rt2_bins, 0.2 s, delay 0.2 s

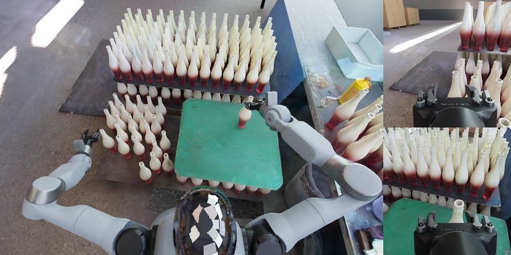R 681 -308 599, 79 11 -60, 14 -99 0, 60. L 654 609 374, 93 12 -34, 13 -99 0, 61. Camera -83 37 1473, 56 -2 -83, -1 -100 2

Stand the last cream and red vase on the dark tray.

0 129 124 128 128 128 127 102 128 128 128 128 128 128 102
